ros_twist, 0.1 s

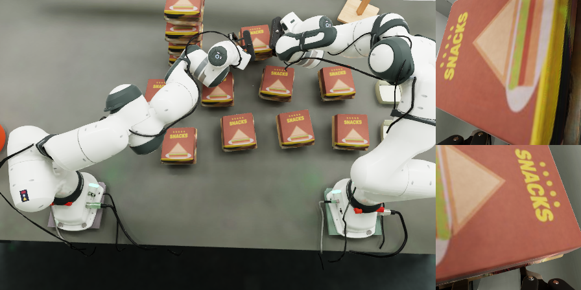R 676 -230 51, 38 43 -82, 92 -10 37, 44. L 659 -90 53, 64 -26 -72, -76 -30 -57, 18. Camera -222 -20 1242, 33 1 -94, 3 -100 0

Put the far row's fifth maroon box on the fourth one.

right_twist: {linear: {x: 0.000, y: 0.000, z: 0.000}, angular: {x: 0.01, y: 0.02, z: 0.01}}
right_gripper: {position: 0.043}
left_twist: {linear: {x: -0.003, y: -0.002, z: -0.001}, angular: {x: 0.00, y: 0.00, z: 0.00}}
left_gripper: {position: 0.018}
